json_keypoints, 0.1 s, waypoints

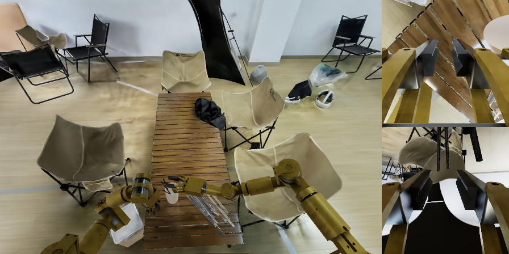R 489 177 237, 37 86 -34, -92 39 0, 35. L 360 242 150, 5 -3 -100, 80 -60 5, 20. Camera -76 70 1252, 70 -2 -71, -1 -100 2
{"right": {"points": [444.5, 72.9, 278.5, 513.9, 165.9, 237.3, 463.7, 187.3, 237.3]}, "left": {"points": [354.7, 245.1, 269.8, 376.2, 229.9, 151.0, 344.6, 253.7, 148.9]}}

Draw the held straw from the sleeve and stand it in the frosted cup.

{"right": {"points": [444.0, 72.9, 278.0, 514.3, 165.4, 236.9, 463.3, 187.6, 237.3]}, "left": {"points": [355.4, 245.7, 269.8, 377.6, 230.2, 151.1, 345.1, 254.6, 148.9]}}
